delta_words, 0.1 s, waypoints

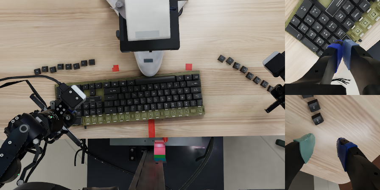R 339 758 79, 12 97 22, 75 -23 62, 27. L -214 748 8, 19 96 20, 71 1 -71, 0. Camera 853, -4 100 7, 100 4 0

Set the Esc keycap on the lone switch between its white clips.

R right 3 down 28 near 1 tipnear 1 close 1 L left 1 down 26 near 1 tipnear 1
